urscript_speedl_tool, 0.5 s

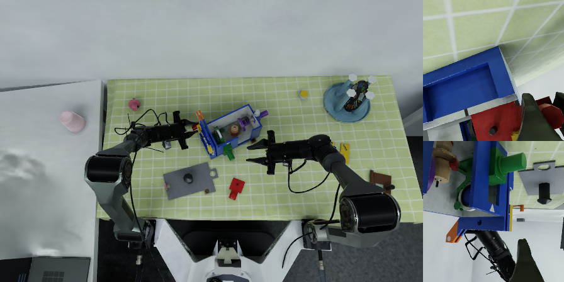R 84 848 247, -87 49 8, -6 5 -100, 33. L -116 931 383, 73 57 37, -23 -30 92, 21. Camera 999, -5 94 33, 100 6 0

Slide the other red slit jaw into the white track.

speedl(in_tool([0.000, 0.000, 0.000, 0.00, 0.00, 0.00]), a=5) # right
rq_move(171) # right
speedl(in_tool([0.004, -0.002, -0.055, 0.00, 0.00, 0.00]), a=5) # left
rq_move(202) # left
